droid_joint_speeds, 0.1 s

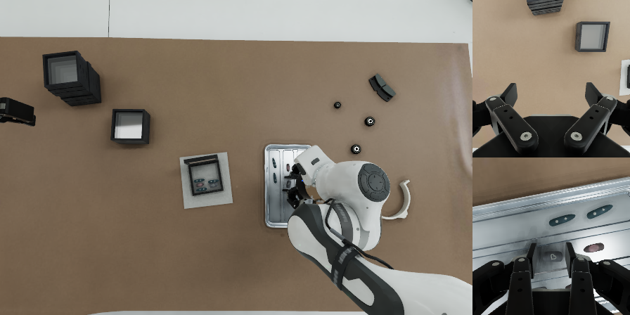R joints 9 9 14 -137 25 155 -76, 483 -166 17, 5 27 -96, 98 -19 0, 35. L joints 1 0 -3 -97 -1 101 1, 581 421 315, 3 -1 -100, 0 -100 1, 88. Camera 427 7 886, 15 -3 -99, 0 -100 3

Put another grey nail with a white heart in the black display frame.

[0.03, 0.00, -0.03, 0.00, 0.01, 0.00, -0.01, 0.60, 0.00, 0.00, 0.00, 0.00, 0.00, 0.00, 0.00, 0.00]
